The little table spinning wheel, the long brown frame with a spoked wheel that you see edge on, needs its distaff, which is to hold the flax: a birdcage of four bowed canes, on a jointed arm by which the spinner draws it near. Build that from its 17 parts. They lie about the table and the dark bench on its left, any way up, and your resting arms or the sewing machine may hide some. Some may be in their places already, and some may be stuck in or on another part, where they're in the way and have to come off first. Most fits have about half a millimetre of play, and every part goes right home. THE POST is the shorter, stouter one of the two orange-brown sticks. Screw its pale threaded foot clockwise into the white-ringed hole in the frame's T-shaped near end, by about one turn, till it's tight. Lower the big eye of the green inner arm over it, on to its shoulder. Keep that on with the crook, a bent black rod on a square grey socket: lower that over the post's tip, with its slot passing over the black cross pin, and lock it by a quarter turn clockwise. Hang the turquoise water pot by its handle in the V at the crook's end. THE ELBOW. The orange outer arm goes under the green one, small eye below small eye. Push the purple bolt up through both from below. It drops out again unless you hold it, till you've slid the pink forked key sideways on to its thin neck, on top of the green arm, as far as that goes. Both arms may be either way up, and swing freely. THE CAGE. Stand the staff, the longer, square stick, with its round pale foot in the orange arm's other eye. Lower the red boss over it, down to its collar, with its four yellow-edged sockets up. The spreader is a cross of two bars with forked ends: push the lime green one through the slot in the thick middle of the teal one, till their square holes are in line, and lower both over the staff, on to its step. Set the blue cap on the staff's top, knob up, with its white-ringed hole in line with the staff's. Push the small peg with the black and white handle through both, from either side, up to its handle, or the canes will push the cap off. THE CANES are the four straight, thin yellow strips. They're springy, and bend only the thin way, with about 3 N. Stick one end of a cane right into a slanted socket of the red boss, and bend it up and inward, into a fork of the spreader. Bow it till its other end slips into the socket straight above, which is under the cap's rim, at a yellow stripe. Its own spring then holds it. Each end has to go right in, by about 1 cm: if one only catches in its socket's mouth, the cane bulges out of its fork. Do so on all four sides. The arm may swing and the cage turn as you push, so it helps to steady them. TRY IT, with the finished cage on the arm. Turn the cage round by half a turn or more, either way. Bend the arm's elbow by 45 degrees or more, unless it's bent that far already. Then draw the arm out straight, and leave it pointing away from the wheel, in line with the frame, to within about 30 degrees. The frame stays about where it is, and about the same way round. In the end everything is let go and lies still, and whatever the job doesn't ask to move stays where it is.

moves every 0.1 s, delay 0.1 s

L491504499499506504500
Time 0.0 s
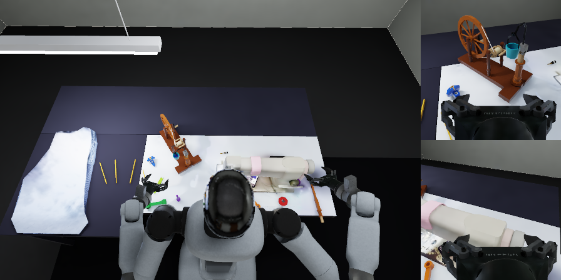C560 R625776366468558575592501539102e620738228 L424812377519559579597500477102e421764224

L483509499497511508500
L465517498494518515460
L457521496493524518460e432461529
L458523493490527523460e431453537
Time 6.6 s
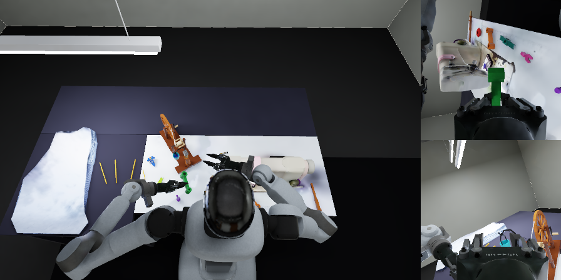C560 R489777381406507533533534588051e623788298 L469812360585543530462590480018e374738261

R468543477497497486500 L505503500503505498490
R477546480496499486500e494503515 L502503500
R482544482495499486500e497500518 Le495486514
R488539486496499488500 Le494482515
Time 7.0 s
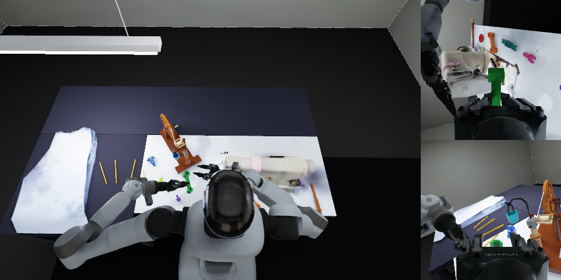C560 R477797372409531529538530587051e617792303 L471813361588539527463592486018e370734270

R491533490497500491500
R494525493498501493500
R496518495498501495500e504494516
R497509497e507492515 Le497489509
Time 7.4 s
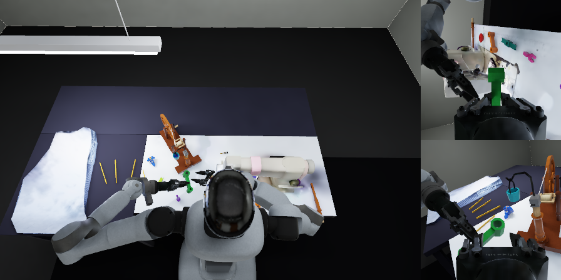C560 R474806369413541528542530586051e615793307 L471813361588539526463592487018e369730273

R501505500 Le497489509
hold
hold
hold
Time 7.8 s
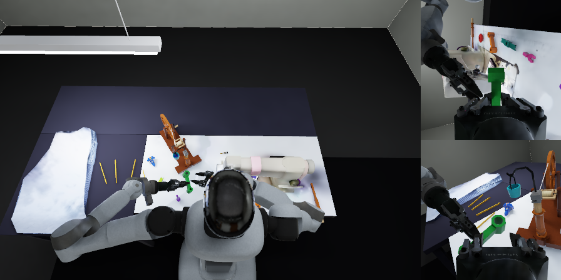C560 R474807368414542528542529586051e616791309 L471813361588540526463592486018e368729275

hold
hold
hold
hold
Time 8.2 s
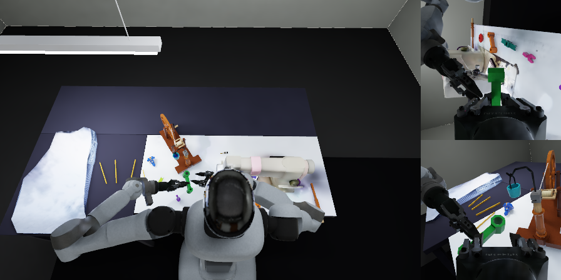C560 R474808369414542528542529586051e616791309 L471813361588540526463592486018e368728275

hold
hold
R494500505
R488500510
R483501513501500501500e490501525
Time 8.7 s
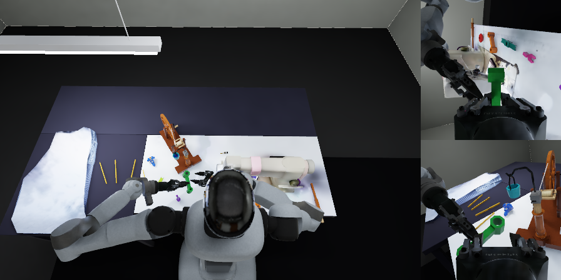C560 R473808370414542528542529586051e615792311 L471813361588539526463592486018e368728275

R481502513e492498529
R481506510
R481507507
R486507504e493497519
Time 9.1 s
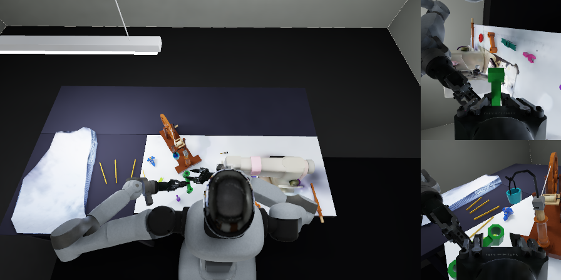C560 R465809374413541529542528586051e611792319 L471813361588539526463592486018e368728275

R490505503e499492520
R496503502500500499460
R499501500500500500460
R499499499500500500460
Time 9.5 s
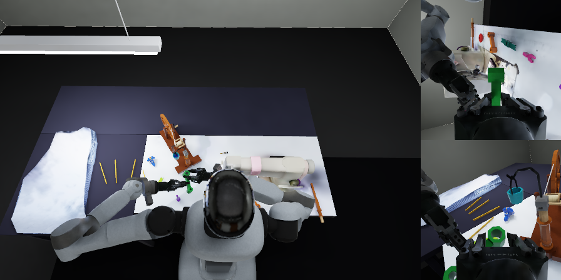C560 R462810375413541529542528586037e609791325 L471813361588540526463592486018e368728275

R500501500500500499468
R500502500500500499468
R501501500500500500468
R501501499
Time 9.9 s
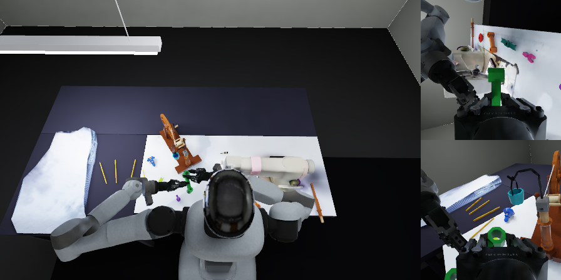C560 R462810375413541529542528586033e609791325 L471813361588540526463592486018e368728275

hold
hold
hold
L500500500500500500522
L500500500500500500522
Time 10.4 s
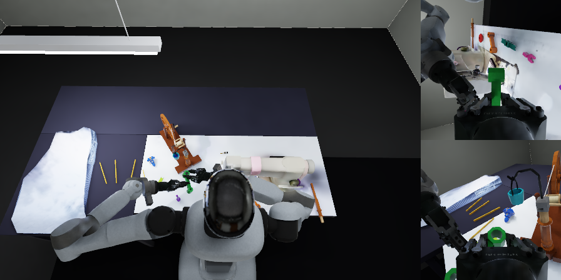C560 R462810375413540529542528586033e609791324 L471813361588540526463592486019e368728275

L500500500500500500519
R498498500 L500500500500500500506
R498498500
R498498500
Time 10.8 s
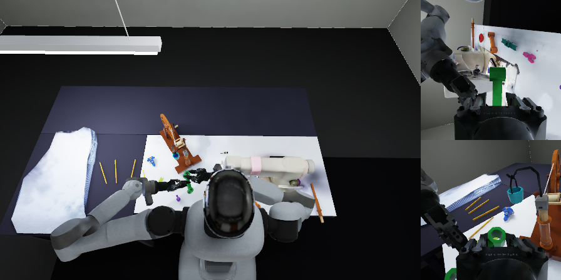C560 R462811375414541529542528586033e609791324 L471813361588539526463592486038e368728275

R499499501
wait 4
L490498500499500501500
L480496501
L470500506499499503500
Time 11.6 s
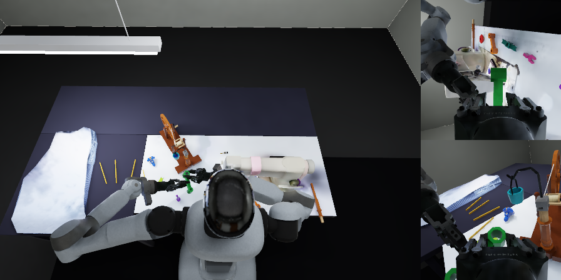C560 R462811375413541529542528586033e609791324 L469812360588540526463592486038e369728274

L467502508499499503500e500491499
L473511517499499504500e495490519
L481521523498500506500
L486523526498500506500
